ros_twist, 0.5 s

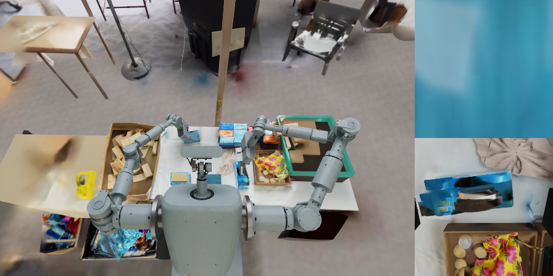R 392 -209 254, 1 15 -99, 100 0 1, 88. L 661 119 21, 7 -37 -93, -98 -18 0, 75. Camera -155 -38 1474, 49 2 -87, 1 -100 -2

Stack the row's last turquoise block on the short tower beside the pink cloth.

right_twist: {linear: {x: 0.000, y: 0.000, z: 0.000}, angular: {x: 0.00, y: 0.00, z: 0.00}}
right_gripper: {position: 0.088}
left_twist: {linear: {x: -0.048, y: -0.019, z: 0.096}, angular: {x: -0.01, y: 0.00, z: 0.00}}
left_gripper: {position: 0.068}
